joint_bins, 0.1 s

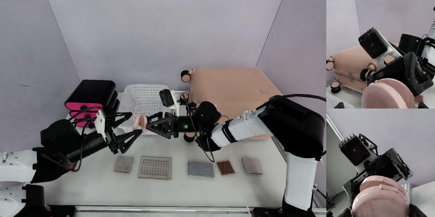R joints 53 112 57 77 -50 49, 191 54 296, -23 94 24, 79 33 -52, 57. L joints -58 60 22 45 2 4, 183 95 309, 49 -86 12, -86 -50 -8, 69. Camera -166 0 682, 75 1 -67, 1 -100 0

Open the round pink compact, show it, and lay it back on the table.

128 128 128 128 128 128 120 131 126 128 125 129 128 170
